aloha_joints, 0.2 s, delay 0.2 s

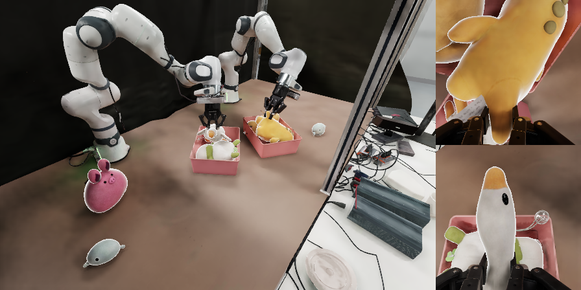R joints 7 14 41 -120 -44 119 126, 454 -194 189, 32 -34 -88, -79 -61 -6, 30. L joints -16 30 -16 -93 -27 128 -87, 587 102 213, -9 -49 -87, 96 -26 4, 32. Camera 1042 -820 724, -54 61 -58, 75 66 0
[-0.274, 0.515, -0.272, -1.629, -0.465, 2.235, -1.514, 0.37, 0.122, 0.242, 0.722, -2.098, -0.771, 2.072, 2.203, 0.34]

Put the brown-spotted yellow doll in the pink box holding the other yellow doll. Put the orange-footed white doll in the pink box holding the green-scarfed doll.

[-0.275, 0.513, -0.270, -1.629, -0.467, 2.231, -1.513, 0.73, 0.122, 0.237, 0.723, -2.096, -0.766, 2.068, 2.200, 0.72]
